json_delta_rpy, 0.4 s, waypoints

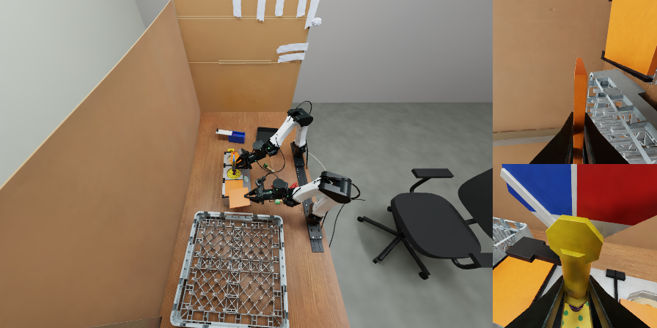R 446 -40 177, 91 30 -28, 31 -95 -1, 23. L 377 169 186, 99 3 -13, -13 -1 -99, 8. Camera 379 622 1060, 0 -61 -79, -100 0 0

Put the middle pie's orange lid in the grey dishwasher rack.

{"right": {"position": {"x": -8.2, "y": -8.6, "z": 58.5}, "rotation": {"roll": 0.6, "pitch": -3.0, "yaw": 0.5}, "grip": 0.00}, "left": {"position": {"x": 13.1, "y": 64.8, "z": 7.2}, "rotation": {"roll": -2.7, "pitch": 3.0, "yaw": 5.4}, "grip": 0.00}}
